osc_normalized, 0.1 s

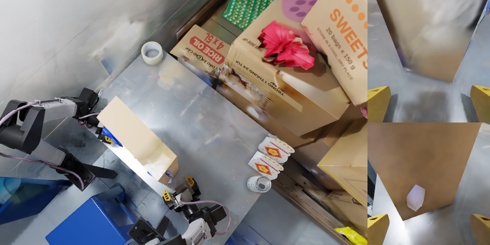R 226 -164 46, 31 87 -37, 94 -33 0, 84. L 250 165 43, 30 -86 -41, -94 -33 2, 85. Camera 240 -185 1011, 20 16 -97, 63 -78 0

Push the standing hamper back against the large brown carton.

[0.002, 0.001, 0.000, 0.000, 0.000, 0.000, -0.82, -0.001, 0.003, -0.001, 0.000, 0.000, 0.000, -0.80]
